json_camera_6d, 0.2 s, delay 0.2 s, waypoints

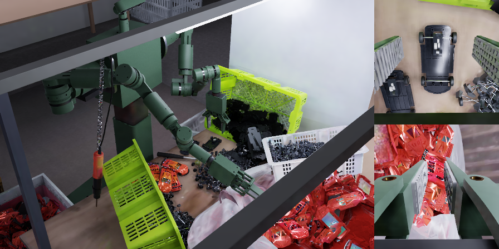R 266 257 1464, 81 55 -20, 20 -57 -80, 19. L 147 23 2116, 4 78 62, 83 32 -46, 74. Camera 1292, 0 -83 -56
{"right": {"position": [0.266, 0.257, 1.464], "rotation": [0.554, -0.604, 0.573, 0.198, -0.573, -0.795], "gripper": 0.019}, "left": {"position": [0.147, 0.023, 2.116], "rotation": [0.554, -0.536, 0.637, 0.832, 0.318, -0.456], "gripper": 0.074}}

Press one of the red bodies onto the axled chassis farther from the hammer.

{"right": {"position": [0.269, 0.277, 1.448], "rotation": [0.475, -0.513, 0.715, 0.265, -0.691, -0.672], "gripper": 0.019}, "left": {"position": [0.147, 0.024, 2.117], "rotation": [0.554, -0.539, 0.634, 0.831, 0.318, -0.456], "gripper": 0.076}}
